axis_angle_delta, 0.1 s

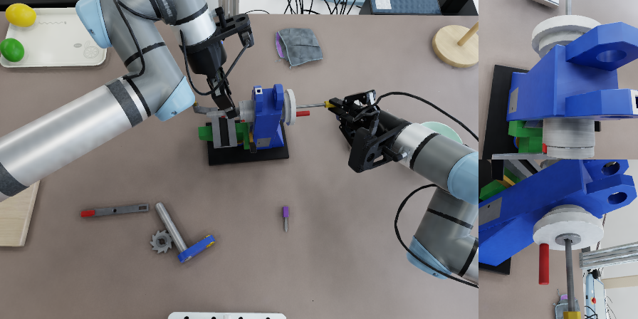R 558 -240 174, 73 50 -48, 52 5 85, 16. L 544 -7 176, -41 -34 -85, -88 -9 46, 22. Camera 211 -16 774, 34 -2 -94, 0 -100 1

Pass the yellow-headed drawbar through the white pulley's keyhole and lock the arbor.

right position: -0.2 2.2 0.1; gripper: 0.0
left rotation: 0.55 -0.35 -0.76 0.1; gripper: 0.0
